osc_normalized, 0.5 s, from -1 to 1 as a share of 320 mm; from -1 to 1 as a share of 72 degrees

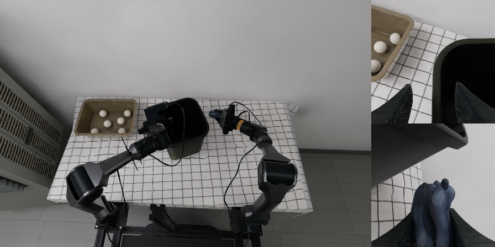R 432 -163 192, 63 69 -35, 58 -12 80, 27. L 349 117 251, 69 26 -67, 38 -92 4, 41. Camera -103 -43 1026, 50 3 -87, 4 -100 -1

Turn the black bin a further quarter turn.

[0.000, 0.000, 0.000, 0.000, 0.000, 0.000, 1.00, -0.001, -0.004, -0.047, -0.006, 0.016, 0.006, 1.00]
